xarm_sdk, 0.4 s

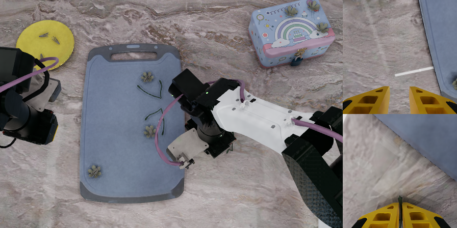R 262 -75 12, 0 -1 -100, 79 61 0, 3. L 258 278 110, 14 -1 -99, -26 -97 -3, 19. Camera -1 -10 871, 36 2 -93, 1 -100 -2
right.set_servo_cartesian([261.7, -74.5, 12.2, 180.0, 0.4, 127.7])
right.set_gripper_position(29)
left.set_servo_cartesian([258.0, 277.6, 109.9, -178.3, -7.7, -15.2])
left.set_gripper_position(175)

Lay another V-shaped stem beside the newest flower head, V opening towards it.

right.set_servo_cartesian([262.2, -74.7, 33.0, 179.6, 0.7, 127.5])
right.set_gripper_position(0)
left.set_servo_cartesian([283.1, 316.4, 126.0, -179.7, -8.0, -12.5])
left.set_gripper_position(173)
